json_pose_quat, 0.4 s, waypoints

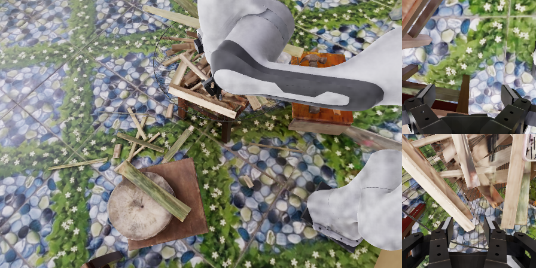R 497 -281 389, -11 -5 -99, -47 -87 10, 40. L 322 274 317, -2 2 -100, -100 2 2, 85. Camera 321 63 987, 24 -30 -92, -80 -60 -2
{"right": {"position": [0.497, -0.281, 0.389], "rotation": [0.040, 0.967, -0.247, -0.045], "gripper": 0.040}, "left": {"position": [0.322, 0.274, 0.317], "rotation": [0.002, 0.701, -0.713, -0.015], "gripper": 0.085}}

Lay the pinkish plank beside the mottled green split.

{"right": {"position": [0.455, -0.364, 0.391], "rotation": [0.037, 0.956, -0.286, -0.063]}}
